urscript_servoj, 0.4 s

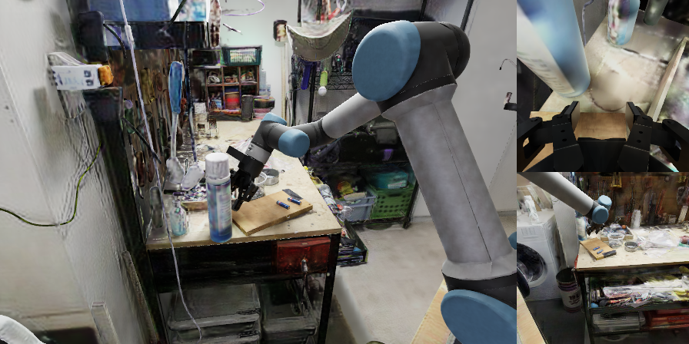R joints -194 -54 91 -125 -54 -94, 702 113 66, 11 58 -81, 98 -18 0, 52. Camera 72 615 560, 64 -63 -44, -71 -71 -1
servoj([-3.3859, -0.9398, 1.5948, -2.1807, -0.9395, -1.6465])
rq_move(98)

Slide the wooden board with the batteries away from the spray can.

servoj([-3.3538, -0.9088, 1.5914, -2.2273, -0.9387, -1.6150])
rq_move(185)
